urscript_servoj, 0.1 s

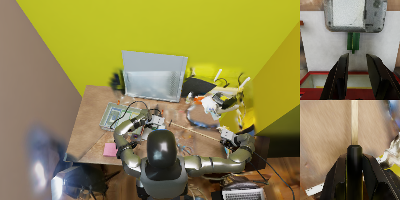R joints 4 -90 21 39 47 -28 72, 160 -377 99, 20 38 -90, 88 -47 -1, 18. L joints -83 40 -78 11 -13 37 -65, 294 43 61, -7 -20 -98, -96 28 1, 24. Camera -143 41 1156, 50 1 -87, -3 -100 -2
servoj([0.0684, -1.5719, 0.3675, 0.6745, 0.8117, -0.4933, 1.2653]) # right
rq_move(199) # right
servoj([-1.4573, 0.6937, -1.3674, 0.1911, -0.2310, 0.6378, -1.1334]) # left
rq_move(179) # left

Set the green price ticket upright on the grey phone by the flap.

rq_move(255) # right
servoj([-1.4545, 0.6542, -1.3647, 0.2230, -0.2240, 0.6112, -1.1228]) # left
rq_move(178) # left
